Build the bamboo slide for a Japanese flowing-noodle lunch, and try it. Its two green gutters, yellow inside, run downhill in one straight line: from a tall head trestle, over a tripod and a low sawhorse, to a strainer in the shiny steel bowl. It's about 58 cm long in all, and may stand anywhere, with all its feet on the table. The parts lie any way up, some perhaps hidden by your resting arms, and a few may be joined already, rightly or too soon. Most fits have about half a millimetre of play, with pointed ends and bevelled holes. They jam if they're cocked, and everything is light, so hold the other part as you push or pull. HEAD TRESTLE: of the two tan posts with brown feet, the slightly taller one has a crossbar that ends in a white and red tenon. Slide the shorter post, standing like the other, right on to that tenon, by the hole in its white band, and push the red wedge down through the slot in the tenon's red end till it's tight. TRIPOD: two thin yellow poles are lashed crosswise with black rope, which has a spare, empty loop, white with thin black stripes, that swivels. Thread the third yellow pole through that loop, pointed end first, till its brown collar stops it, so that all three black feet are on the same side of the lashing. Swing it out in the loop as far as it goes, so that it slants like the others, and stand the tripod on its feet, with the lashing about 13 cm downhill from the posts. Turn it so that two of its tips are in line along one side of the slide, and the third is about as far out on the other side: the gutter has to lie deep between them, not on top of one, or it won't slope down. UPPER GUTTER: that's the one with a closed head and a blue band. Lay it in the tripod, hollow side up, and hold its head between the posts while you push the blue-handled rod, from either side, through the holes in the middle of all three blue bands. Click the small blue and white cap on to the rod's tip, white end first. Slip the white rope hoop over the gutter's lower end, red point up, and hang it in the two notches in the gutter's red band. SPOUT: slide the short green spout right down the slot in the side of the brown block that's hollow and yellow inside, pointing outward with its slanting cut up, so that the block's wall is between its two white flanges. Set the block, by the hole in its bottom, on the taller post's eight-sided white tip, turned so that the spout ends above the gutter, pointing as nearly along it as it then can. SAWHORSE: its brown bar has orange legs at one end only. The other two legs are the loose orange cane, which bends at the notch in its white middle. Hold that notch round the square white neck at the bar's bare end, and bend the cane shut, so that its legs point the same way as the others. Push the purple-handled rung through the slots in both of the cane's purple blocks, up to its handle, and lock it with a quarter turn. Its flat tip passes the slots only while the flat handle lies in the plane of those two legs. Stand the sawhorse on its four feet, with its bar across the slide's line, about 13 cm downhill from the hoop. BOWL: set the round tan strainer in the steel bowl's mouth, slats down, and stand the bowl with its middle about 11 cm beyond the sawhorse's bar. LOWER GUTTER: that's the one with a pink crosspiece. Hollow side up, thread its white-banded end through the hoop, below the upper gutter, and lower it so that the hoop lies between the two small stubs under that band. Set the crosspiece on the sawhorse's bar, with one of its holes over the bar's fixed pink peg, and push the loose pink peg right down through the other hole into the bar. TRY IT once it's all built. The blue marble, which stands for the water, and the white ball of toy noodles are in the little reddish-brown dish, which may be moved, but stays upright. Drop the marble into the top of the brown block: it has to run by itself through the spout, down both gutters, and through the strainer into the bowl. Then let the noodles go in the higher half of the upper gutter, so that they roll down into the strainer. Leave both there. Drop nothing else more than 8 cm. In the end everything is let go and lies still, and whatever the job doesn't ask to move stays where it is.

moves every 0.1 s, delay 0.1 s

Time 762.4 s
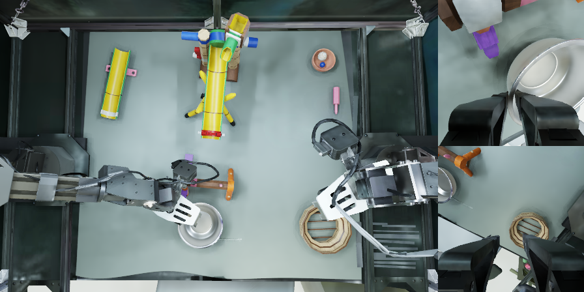C585 R558651236487598484411481458027 L478703217521591465411532531005

L506494500
L506494500
L505494500
L505494500
L505494500
L505494500
L506494500
L505494500
L505494500
L507496500
L510498501
L511499501
L509501501
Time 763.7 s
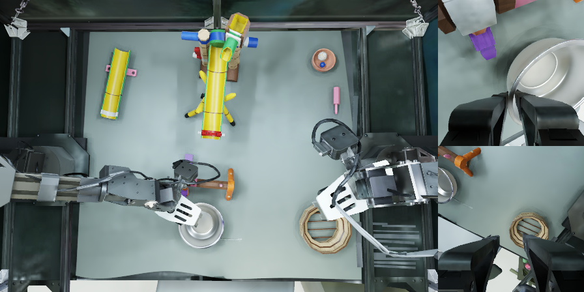C585 R558651236487598484411481458027 L479704217521591465411533532005

L508501501
L507499501
L506498501
L506497501
L505497501
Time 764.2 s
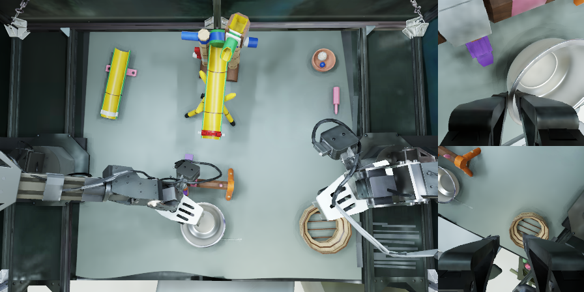C585 R558651236487598484411481458027 L480705217522591465411534532005

L505497500
L505496501
L505497500
L505496500
L505496500
L505496500
L505496500
L505496500
L505496501
L504497501
L503498501
L502498500
L502499500
L502499500
L502499500
L502499501
L501499500
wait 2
L501500500
L501502500
L501503500
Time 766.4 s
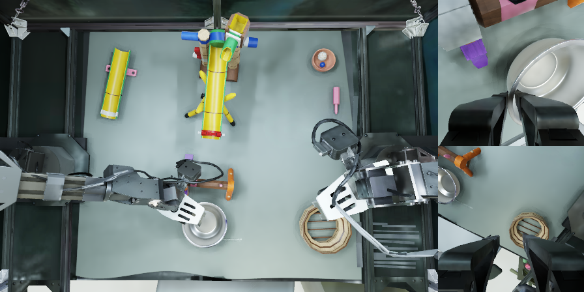C585 R558651236487598484411481458027 L481704218523591465412534532005

L500503500
L499502500
hold
L499502500
L498502500
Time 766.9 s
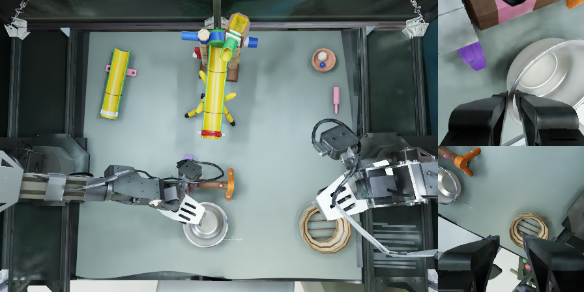C585 R558651236487598484411481458027 L481705218523591465412534532005

L498501500
L498501500
hold
L498501500
hold
L499501501
hold
L498501500
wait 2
L501498500
L503496500
L504496499500500500517
L504496500500499499517
L503497500500499499513
L503498500
L503498500
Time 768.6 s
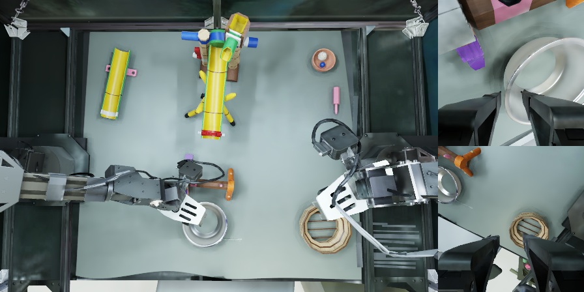C585 R558651236487598484411481458027 L482704217523591465412534532021

L502498499
L502498499
L502498499
L502498500
L502498499
L502498499
L502498499
L502498499
L502498499
L502498499
L502498500
L502498500
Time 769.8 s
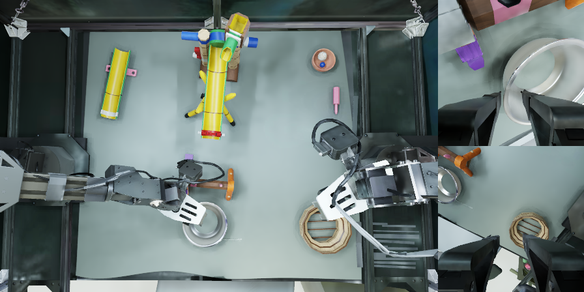C585 R558651236487598484411481458027 L482704217523591465412535531021

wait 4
R508512496497499497500 L498493502
R516524492495498494500 L497486505
R520529491494497492500 L497482507
R522531492494497492500 L497479508
R523533492493497492500 L496478508
